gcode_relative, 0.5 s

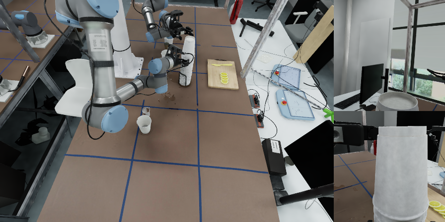R 464 -177 275, 54 76 -38, 81 -58 0, 77. L 477 -109 383, 56 -83 0, -83 -56 7, 88. Camera 409 -1123 1010, -3 57 -82, 100 7 2

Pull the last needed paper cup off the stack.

T1 G91 G1 X5.2 Y5.4 Z-5.2 A0.0 B0.0 C0.0 S77.5
T2 G91 G1 X7.3 Y-11.2 Z0.2 A-0.4 B0.0 C0.0 S87.5
